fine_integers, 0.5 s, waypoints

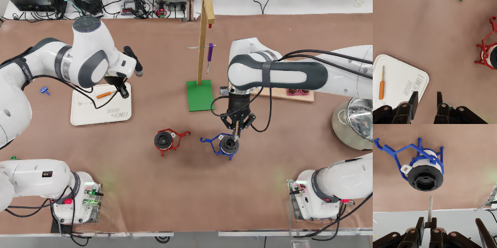R 177 -164 224, -66 -3 -75, 2 -100 2, 12. L 341 281 265, 0 0 -100, -86 -51 0, 28. Camera -92 24 1045, 36 1 -93, 0 -100 -1
17653,-16392,22398,29135,117,-11053,1217,34071,28129,26513,27249,-15596,61,2781

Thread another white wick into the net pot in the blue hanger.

18066,-15465,20511,29308,95,-10962,41,34127,28175,26506,27302,-15575,78,2795
